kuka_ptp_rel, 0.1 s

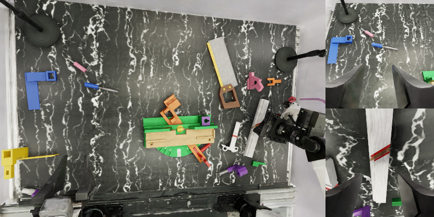R joints -10 105 74 -50 2 5, 331 -363 53, 16 -6 -99, -26 -97 2, 57. L joints -1 45 46 -16 -2 0, 304 303 267, 97 1 -26, 1 -100 0, 43. Camera 458 179 723, -6 -18 -98, 2 -98 18

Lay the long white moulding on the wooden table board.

R: PTP_REL {A1 0.02, A2 0.33, A3 -0.50, A4 0.93, A5 0.01, A6 0.01}
L: GRIP(43.6)
